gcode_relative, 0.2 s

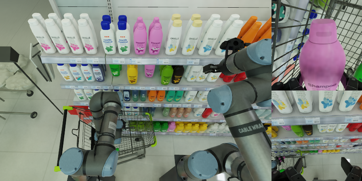R 376 -369 422, 49 -1 -87, -3 -100 0, 88. L 418 252 -525, 18 30 -94, -84 -44 -31, 77. Camera -124 -7 1001, 55 2 -83, 3 -100 -1

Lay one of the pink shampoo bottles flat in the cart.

T2 G91 G1 X1.8 Y11.2 Z-22.4 A1.5 B-0.5 C-1.3 S38.3
